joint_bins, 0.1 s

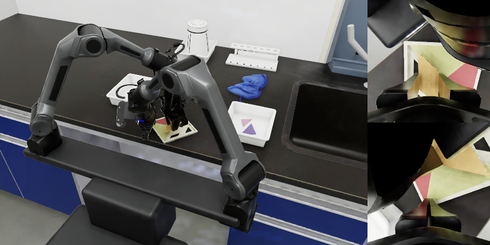R joints 70 127 -76 -57 34 7, 267 92 21, 56 14 -81, -77 -25 -58, 0. L joints -49 123 -84 3 57 -15, 265 5 38, 0 2 -100, 59 81 2, 28. Camera -515 -365 730, 72 30 -62, 39 -92 0

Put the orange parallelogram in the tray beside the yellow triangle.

128 128 128 128 128 128 0 127 129 128 128 129 129 73
